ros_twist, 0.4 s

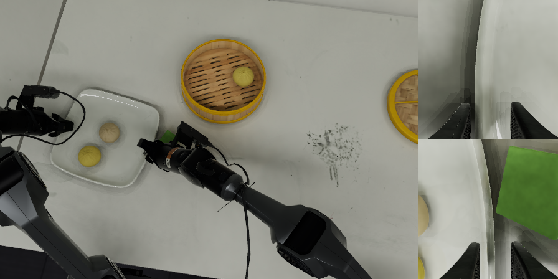R 322 265 27, 30 59 -75, -15 -75 -65, 20. L 364 500 26, 35 -45 -82, -16 -89 42, 25. Camera 5 78 1024, 35 5 -94, 14 -99 0

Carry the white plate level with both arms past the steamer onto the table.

right_twist: {linear: {x: -0.020, y: -0.038, z: 0.113}, angular: {x: 0.01, y: 0.00, z: 0.00}}
right_gripper: {position: 0.021}
left_twist: {linear: {x: -0.003, y: 0.054, z: 0.111}, angular: {x: 0.12, y: -0.05, z: 0.09}}
left_gripper: {position: 0.026}
